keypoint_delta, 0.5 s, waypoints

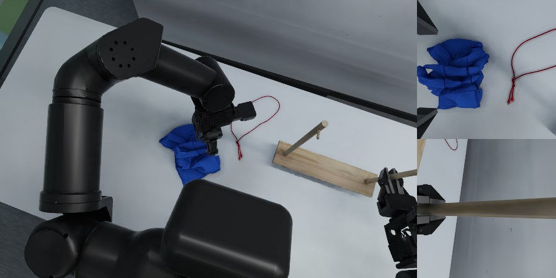R 520 922 127, 8 35 93, 99 4 -10, 15. L -14 967 253, -14 99 -2, 31 3 -95, 100. Camera 1122, 0 97 24, 100 0 0

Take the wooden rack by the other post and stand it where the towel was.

R511556488514506497483505500 L510505497494497489495502499
